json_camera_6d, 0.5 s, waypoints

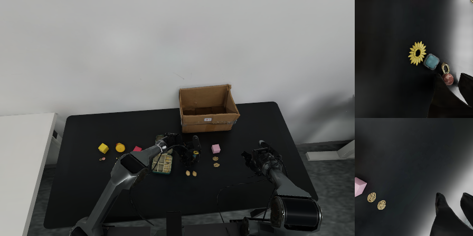R 340 223 948, 19 40 90, 65 63 -42, 26. L 67 214 1100, 39 54 74, 19 74 -64, 26. Camera 1050, 1 -55 -83
{"right": {"position": [0.340, 0.223, 0.948], "rotation": [0.739, -0.660, 0.139, 0.647, 0.635, -0.423], "gripper": 0.026}, "left": {"position": [0.067, 0.214, 1.100], "rotation": [0.902, -0.392, -0.181, 0.194, 0.742, -0.642], "gripper": 0.026}}

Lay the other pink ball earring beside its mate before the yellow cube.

{"right": {"position": [0.340, 0.223, 0.948], "rotation": [0.739, -0.660, 0.139, 0.647, 0.635, -0.423], "gripper": 0.025}, "left": {"position": [0.070, 0.214, 1.099], "rotation": [0.900, -0.392, -0.191, 0.188, 0.745, -0.640], "gripper": 0.013}}
